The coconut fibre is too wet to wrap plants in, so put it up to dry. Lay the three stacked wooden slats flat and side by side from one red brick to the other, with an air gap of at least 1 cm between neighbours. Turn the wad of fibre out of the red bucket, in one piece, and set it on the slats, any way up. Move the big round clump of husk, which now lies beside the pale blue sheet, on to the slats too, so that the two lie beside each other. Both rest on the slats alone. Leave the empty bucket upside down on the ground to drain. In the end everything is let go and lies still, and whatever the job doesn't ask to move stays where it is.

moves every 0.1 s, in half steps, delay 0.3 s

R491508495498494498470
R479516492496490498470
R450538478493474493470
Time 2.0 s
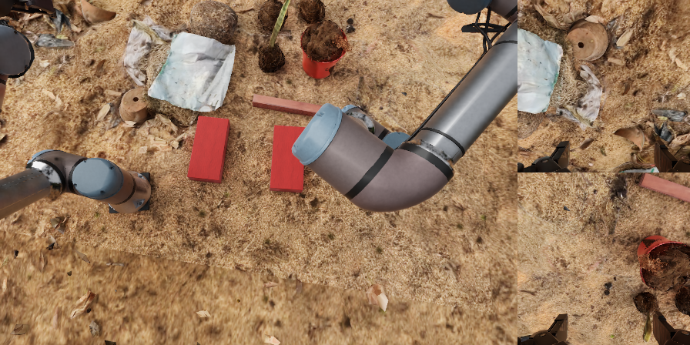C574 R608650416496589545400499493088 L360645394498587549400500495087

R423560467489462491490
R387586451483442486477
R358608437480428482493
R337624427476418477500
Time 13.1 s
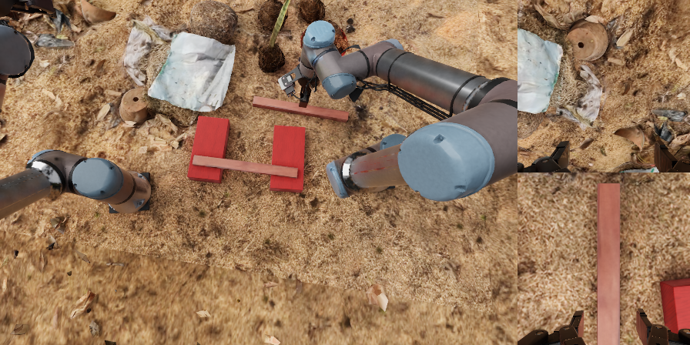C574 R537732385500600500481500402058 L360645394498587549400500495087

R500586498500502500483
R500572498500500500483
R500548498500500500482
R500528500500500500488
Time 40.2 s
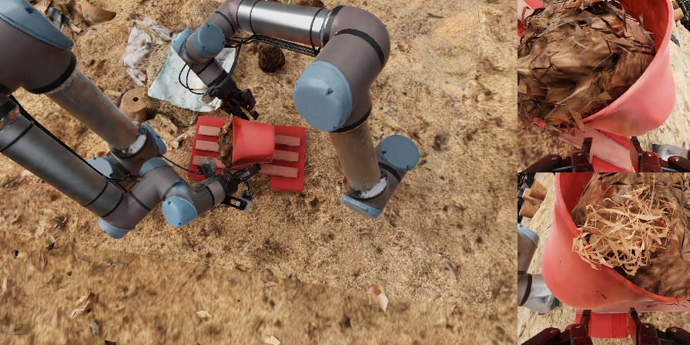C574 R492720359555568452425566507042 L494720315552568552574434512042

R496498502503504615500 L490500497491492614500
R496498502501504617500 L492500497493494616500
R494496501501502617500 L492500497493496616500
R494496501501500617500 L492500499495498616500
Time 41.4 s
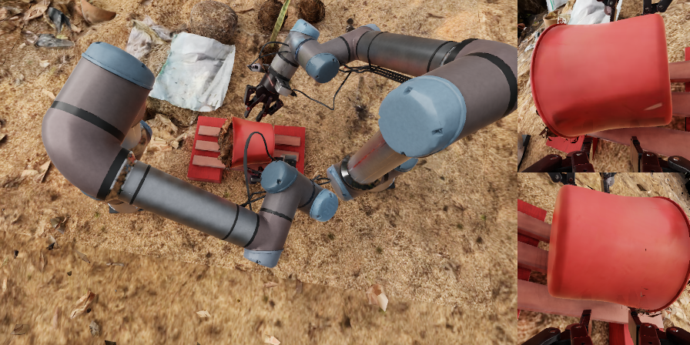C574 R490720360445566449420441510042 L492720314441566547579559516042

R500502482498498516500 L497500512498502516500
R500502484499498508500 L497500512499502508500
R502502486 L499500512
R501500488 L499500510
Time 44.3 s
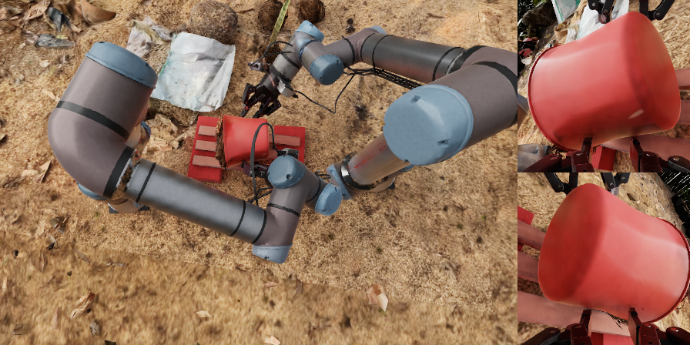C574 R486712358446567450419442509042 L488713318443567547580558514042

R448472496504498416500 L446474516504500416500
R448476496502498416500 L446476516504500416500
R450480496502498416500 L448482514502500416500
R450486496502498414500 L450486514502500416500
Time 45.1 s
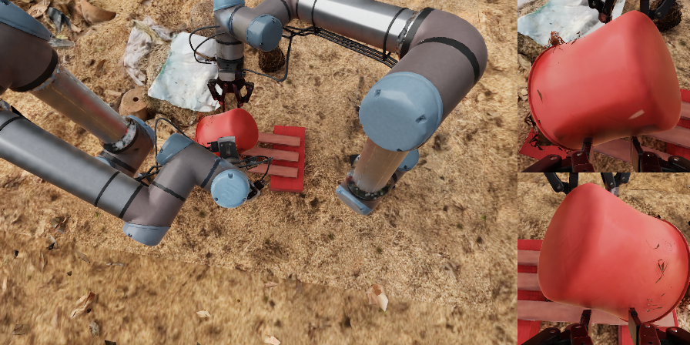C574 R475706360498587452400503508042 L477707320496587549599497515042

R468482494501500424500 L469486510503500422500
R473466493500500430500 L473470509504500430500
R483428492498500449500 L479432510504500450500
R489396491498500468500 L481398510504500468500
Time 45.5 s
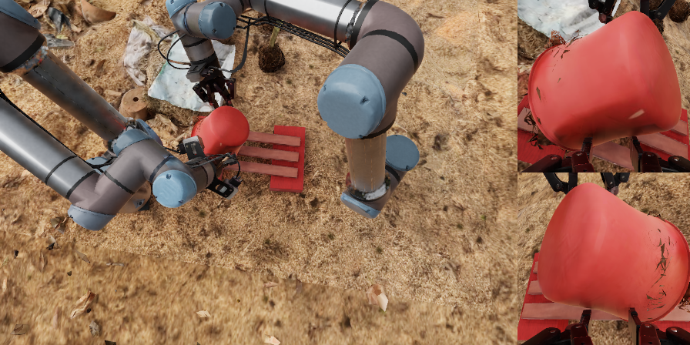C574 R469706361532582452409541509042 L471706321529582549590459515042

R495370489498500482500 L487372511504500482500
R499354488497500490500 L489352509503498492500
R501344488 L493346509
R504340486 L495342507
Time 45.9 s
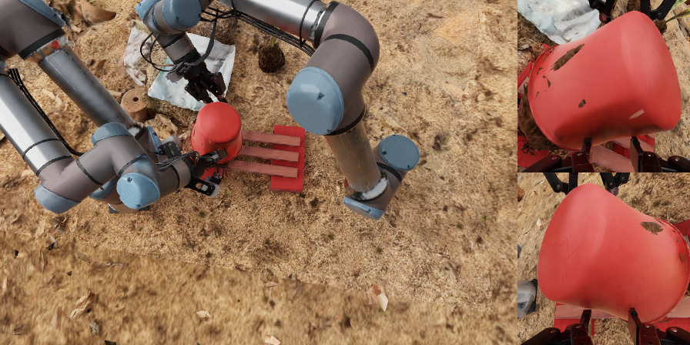C574 R467697361547574452419558509042 L469698321545574550580442514042

R504350486 L495352506
R504360486 L497362506
R501388488 L498390504
R499412488 L498416504
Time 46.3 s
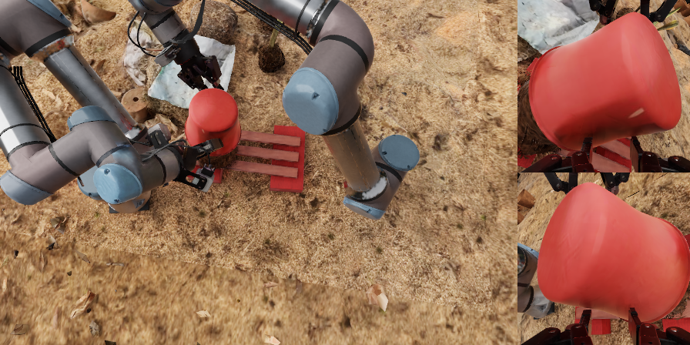C574 R467679361549573452420559509042 L468679321546573551579440514042

R499442488 L498446504
R499464488 L498468504
R499478488 L498484504
R499488490 L500492504
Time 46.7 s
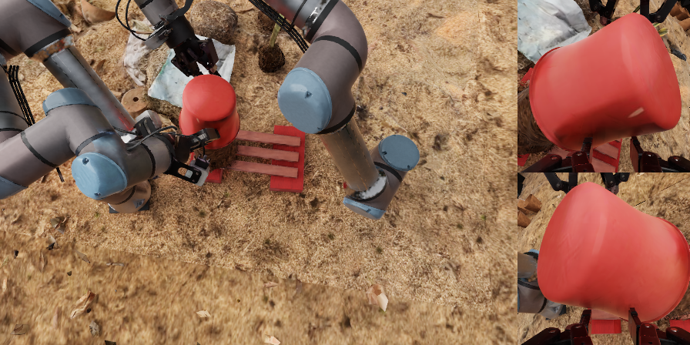C574 R467666361549573452420560509042 L468666321546573551579440514042

R499492490 L500496504
R499494490 L500498504
R499496490 L498500504
R499496490 L498500504
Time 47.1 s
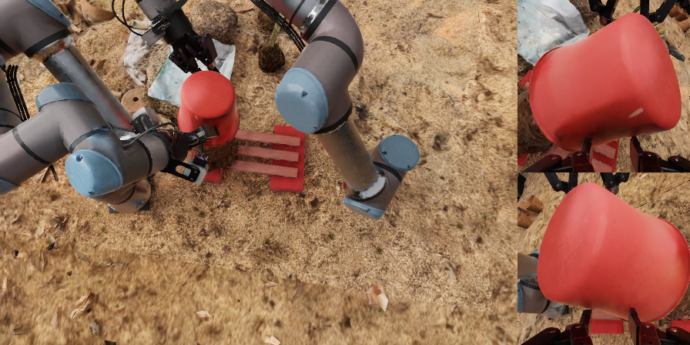C574 R466664361549573452420560509042 L468664321546573551579440514042

R501498490 L498500504
R501498490 L498500504
R501498490 L498500504
R501498490 L498500504
R499496490 L498500504
R499496490 L498500504
R499496490 L498500504
R499496488 L497500506
R501496488 L497500506
R507498491 L505500509
R513498493 L511500511
R530498503 L528500521
R545496511 L543500531
R570496524 L567500548
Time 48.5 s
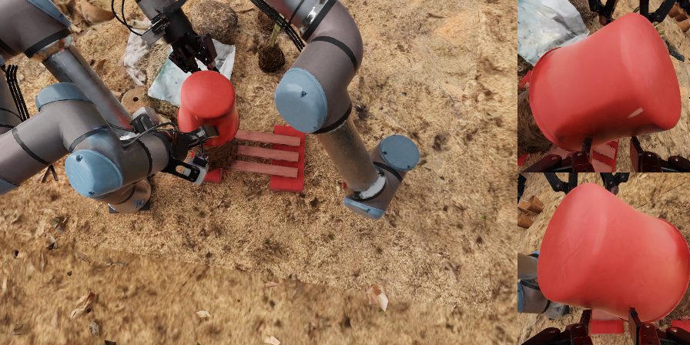C574 R467664361549572452421560509042 L468664321546573551579440515042

R591496533 L588500560
R610496543 L607500571504500498500
R623496548 L620500578
R631498553 L625502583
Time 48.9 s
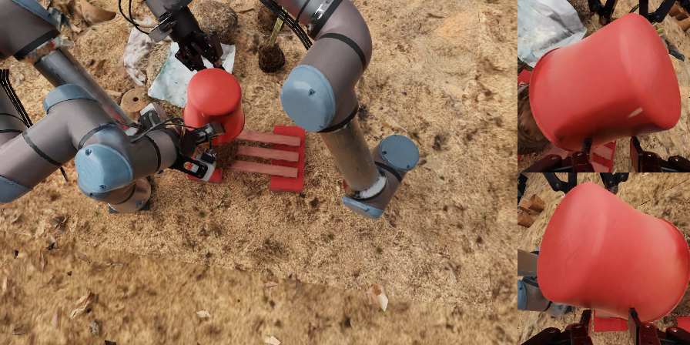C574 R473664364549572452421560509042 L474664324546573551579441515042

R634498556 L629504585504502498500
R636504558498504500500 L627508587502504498500
R638508560498506500500 L625510589502508498500
R643516567498512500500 L620516594500512498500
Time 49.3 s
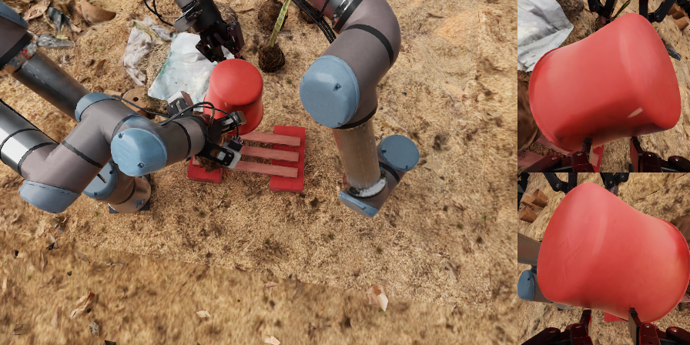C574 R487664371549573452421560509042 L489664331546573551579440514042

R645524571498516498500 L618522598502516496500
R652536578496524498500 L612534608502524496500
R659546585496530496500 L609542617503530494500
R663558591496538496500 L604554625501538494500
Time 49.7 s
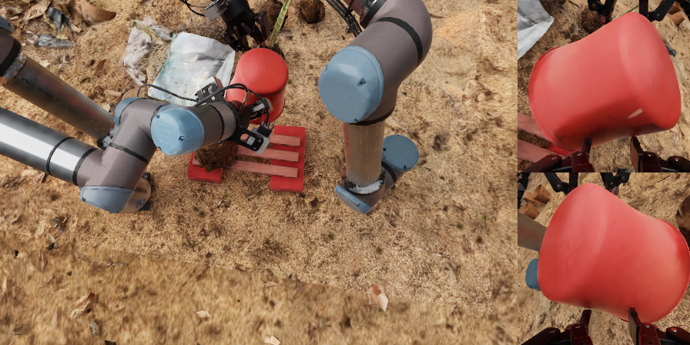C574 R504666380548573450421560512042 L504666340548573549579440511042

R664566593494542495500 L600562630501542492500
R664572595495546493500 L597568634501546492500
R664574595495548493500 L595572638501546492500
R664576595495548493500 L592574642501548492500
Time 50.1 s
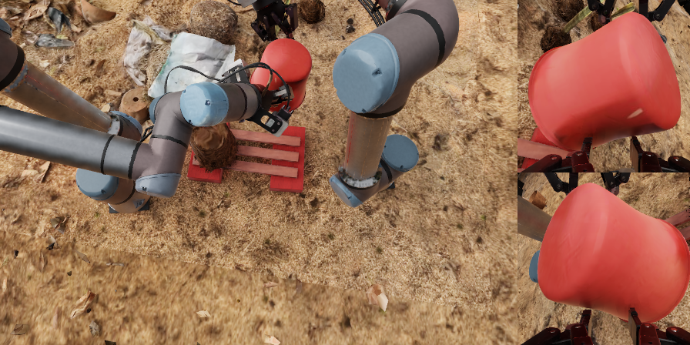C574 R523672392542571444424561522042 L518672352555572542579439501042

R662578593495548493500 L592576642499548492500
R662578593495550493500 L592578644499548492500
R660580593495550493500 L594580646499548492500
R659580591495550493500 L594582648499548492500
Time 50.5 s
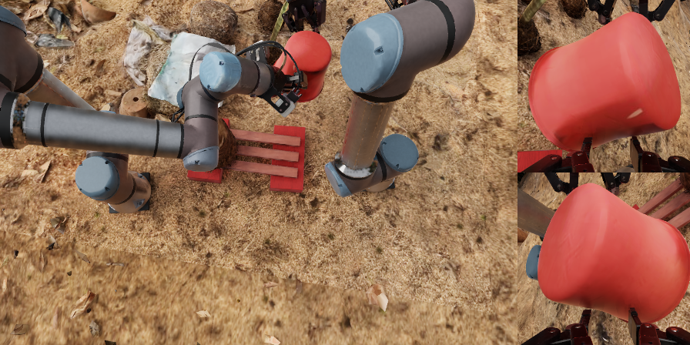C574 R542681405532570436431564535042 L530681367565571529576437486042

R659580591495550493500 L596582648497548492500
R657580589494550495500 L596582648497548492500
R655580586494548495500 L598582648497548492500
R646588581494546495500 L594590642499544494500
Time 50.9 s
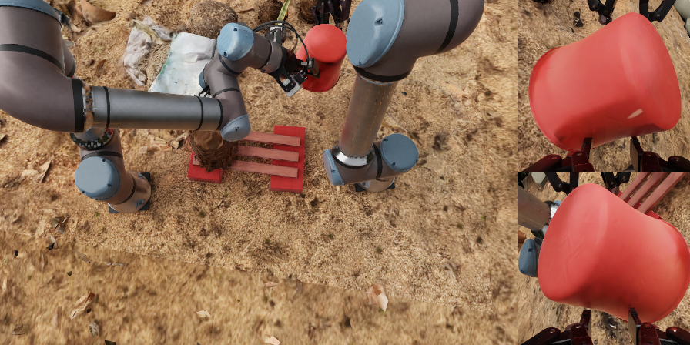C574 R561691417520568430442566548042 L541691383571569514570434471042

R634594578496542496500 L591600635499542494500
R606610563496534496500 L576616609498532496500
R581622548496526498500 L562630588498524498500
R553626532496516500500 L545632562500516498500
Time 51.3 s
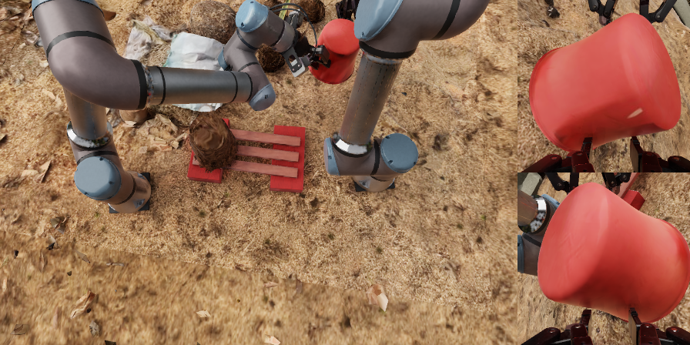C574 R580701428507567426454568557042 L553701399574567499561432459042

R532628518498510500500 L532630540500508500500
R517614510 L523612525
R508598503 L516596516
R502582498 L511578511
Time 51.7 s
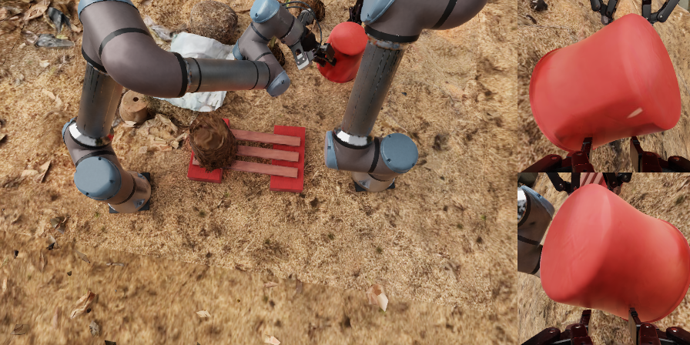C574 R590716435500567426461569561042 L560716408574566491556431454042

R498570496 L507566509
R496556496 L503550506
R495544493 L503540506
R495530493 L501526506
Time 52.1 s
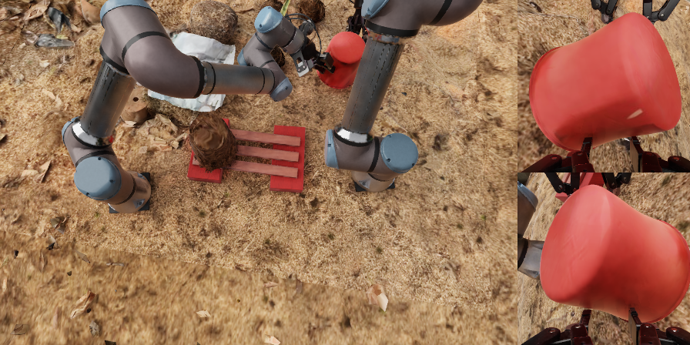C574 R592727436500567426462568562042 L562728410574567490556431454042

R493518493 L501514506
R493510493 L501506506
R493504491 L502500504
R493502491 L502498504
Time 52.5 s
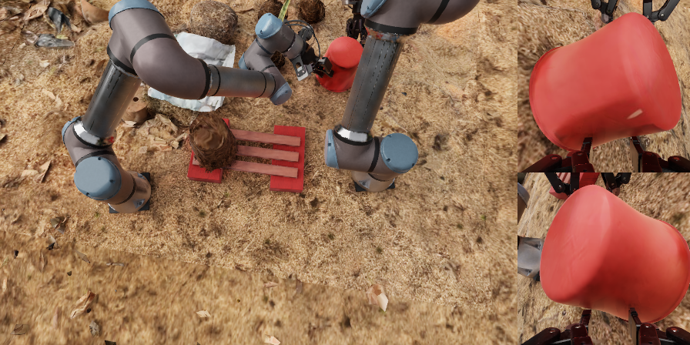C574 R592732436500567426462568562042 L562733410574567490556431454042

R493500491 L502496504
R493500491 L502496504
R493500491 L502496504
R493500491 L502496504
R493500491 L502496504
R493500491 L502496504
R493500491 L502494504
R493500491 L502494504
R500500498 L494494499
R508500503 L489494493
R515496512 L480494486
R522492521 L472492479
R522468533 L463476470
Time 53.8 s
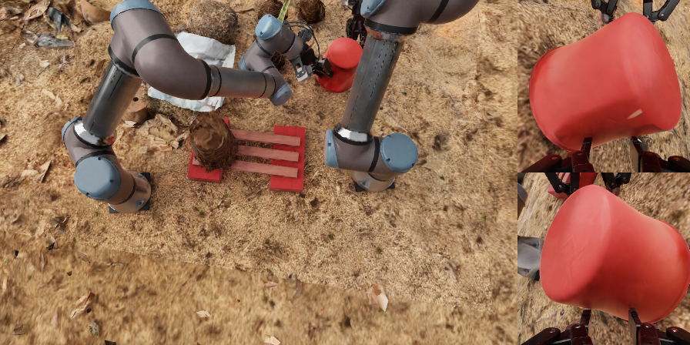C574 R592733436500567426462569562042 L562734410574567490556431454042

R518444538 L458460463
R505410545500500500520 L440434459504508500536
R492386549502500500520 L425416455508512501536
R460364552508504503520 L395408466524536505536
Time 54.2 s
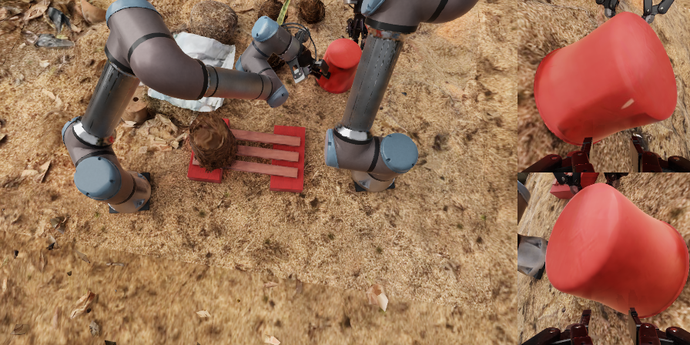C574 R594731439499566425462569562042 L558732408574567491556431454042

R428350552516508504520 L368406479539558509536
R396338550523514507514 L344410494553580512523
R371328552529516507500 L326414504563594515508
R355326550533518508500 L310418522567598516500
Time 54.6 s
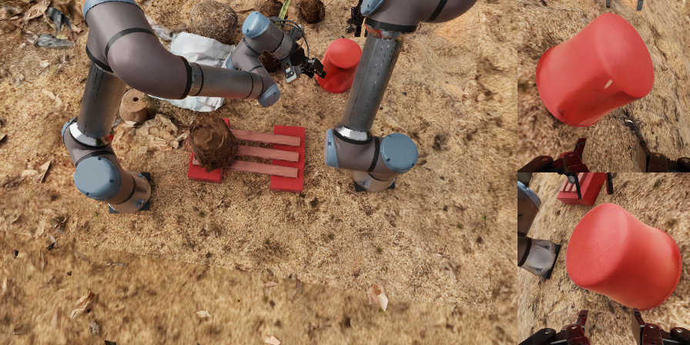C574 R592718445498567426462568563062 L549723404572568489553435445070

R345322551535520508500 L299422535565598516500
R337324550537520510500 L292432557557586515500
R333326549537520510500 L290442574547574511500
R321338548539520511500 L292454593535556510500
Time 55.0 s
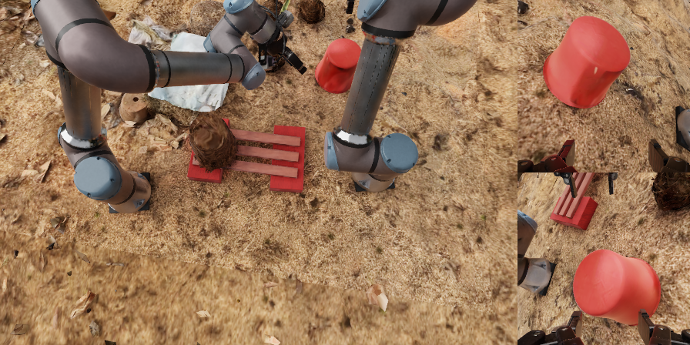C574 R577698452491576435465559573061 L528713406562577482529457415078

R312350545539520511500 L297462605525542507500
R298372543539522511500 L299466616520530504500
R288392542539522511500 L301470620516524504500
R276420539539522511500 L303472622514520502500
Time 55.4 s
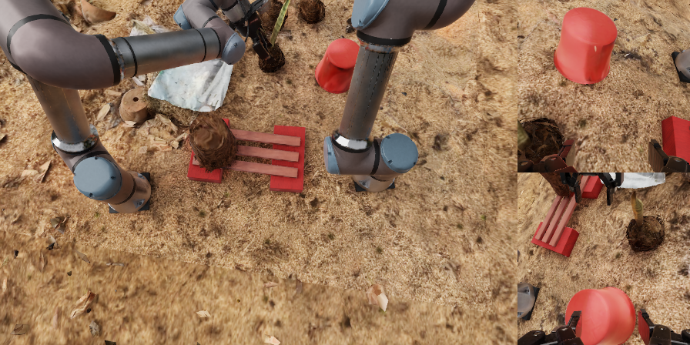C574 R557678458483584449470545584061 L503707415552583481504475403078

R268442536539520511500 L304474624514520502500
R265476533541522511500 L306480629512518501500
R265506531545524511500 L308488631512518501500
R281546527549528514500 L314504631510516503500
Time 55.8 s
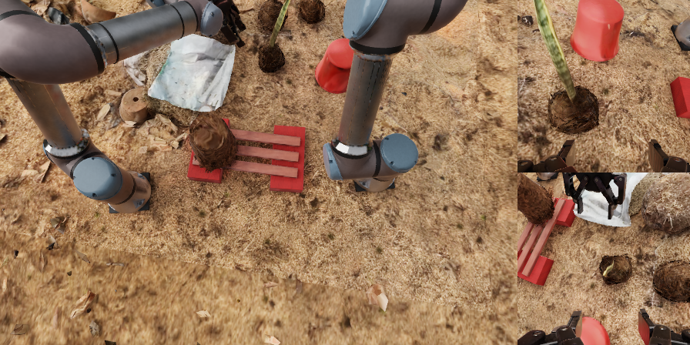C574 R531667463476591465477530593061 L479704430549585481495481402078

R298580523553530514500 L320514632508514503500
R329614518557532515500 L330526631508512503500
R354640513561532515500 L336536630506510501500
R380660510563534515500 L344548631504508500500
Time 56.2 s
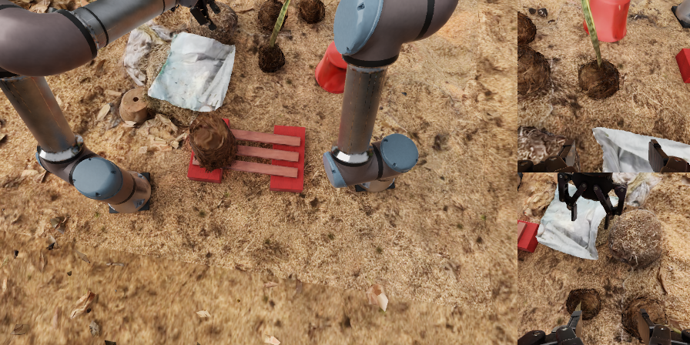C574 R504670468469594486486510599061 L456703446547587482488486402078

R398674508562534517500 L350556632504506500500
R415668506558532517500 L365558623
R427660504555530514500 L376558615
R444630500543524511500 L403548589
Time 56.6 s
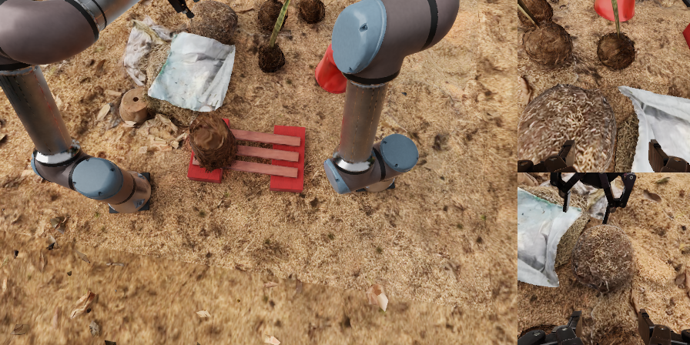C574 R487687471464592514500485599061 L437707462545587482484488402078

R458602499533518508500 L425538570
R472566497521512506500 L453526545
R484540496512508503500 L473516525
R492522497506504503500 L486508513
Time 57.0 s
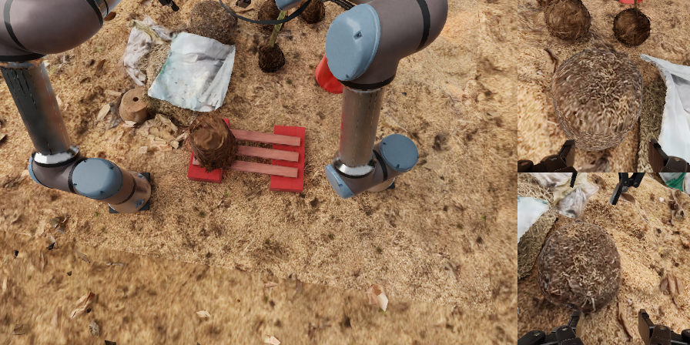C574 R479705472462584538513464593061 L423714475545588483483489402078

R496512498 L493504505
R498506498
R498504496
R498504496
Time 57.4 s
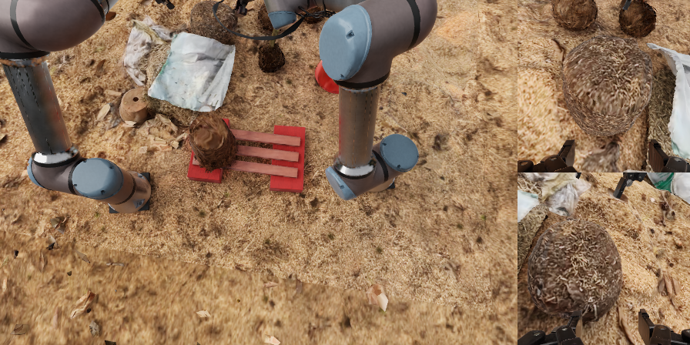C574 R477709472462582543516460590061 L420716478545588483483489402078

hold
hold
hold
hold
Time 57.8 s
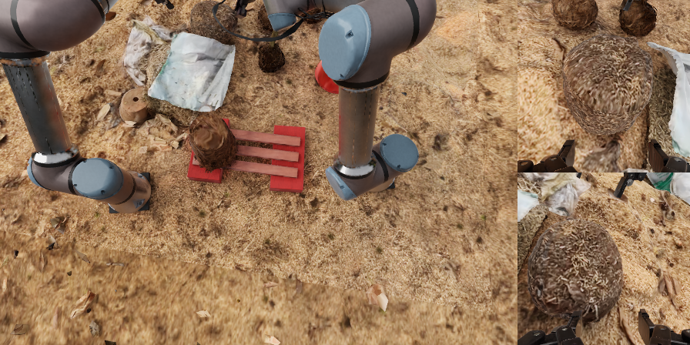C574 R477710472461581543516460590061 L420716479545588483483489402078

hold
R502512500 L504512498
R502526498 L508524497
R504558496502498498500 L519554494
R505586494 L527584491
R505612493504496498500 L533606490500498500500
R505626491504496498500 L538620488
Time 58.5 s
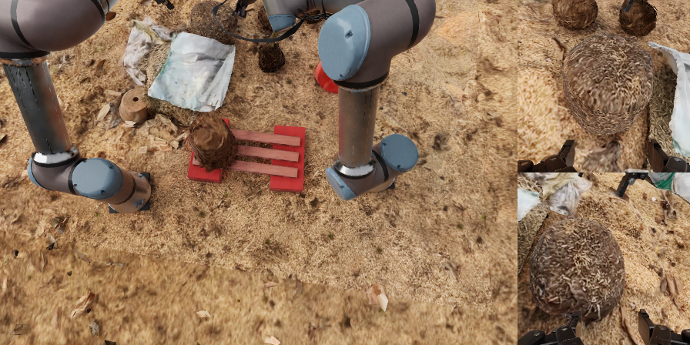C574 R477712471462582543516460590061 L420717478545588483483489402078

R501618492 L536608488500496500500
R497606494 L535592490
R490578497 L533566490
R484554500 L531546492
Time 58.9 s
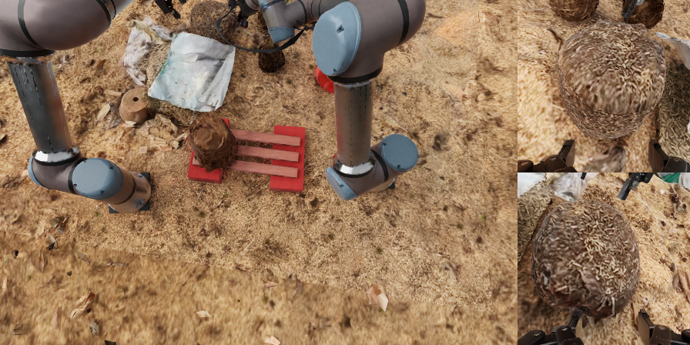C574 R477726471462581544515458590061 L424730477545588483484489402078

R484532502 L527528493
R483518504 L523516495
R483508504 L517510496
R485502504 L514506498
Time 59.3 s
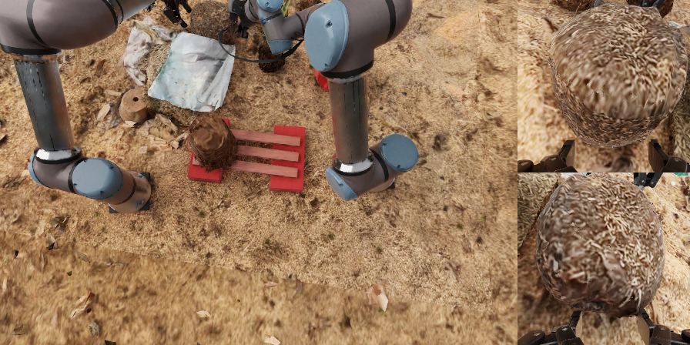C574 R476735470462581544514458590062 L428737476545588484485490402078

R487500505 L510504497
R488498503 L510504497
R490498503 L508502497
R492498501 L506502497
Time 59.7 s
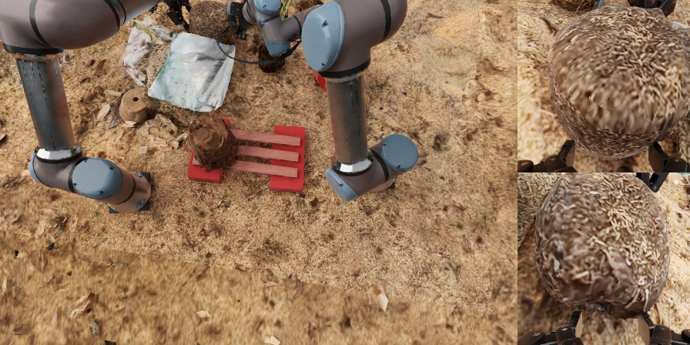C574 R475736470462581544514458590062 L430738476545588484485490402078

R494498501 L506502499
R494498499 L504502498
R494498499 L504502498
R494498499 L504502498
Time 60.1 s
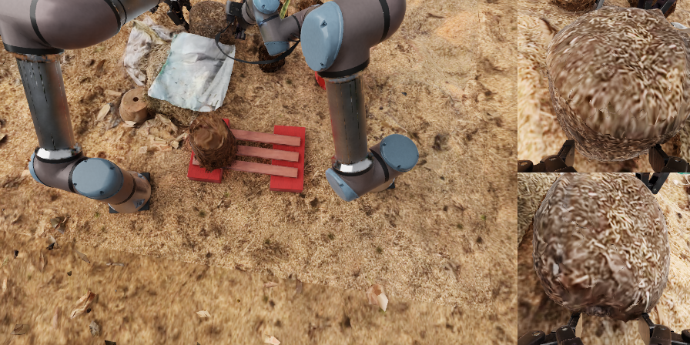C574 R474736471462581544514458590062 L430738476545588484485489402078

R494496499 L504502498
R494496499 L504502498
R494496499 L504502498
R494496499 L504502498
R494496499 L504502498
R494496499 L504502498
R494496499 L504502498
R492496499 L506502499
R492498499 L508502499
R492490499 L508494499
R492482499 L508486499
R492466499 L506470499
R492450499 L506454499
R490418501 L506422501
R490394503 L506398503
R490372503 L504374504
R490354503 L504356504
R490354503 L504358504
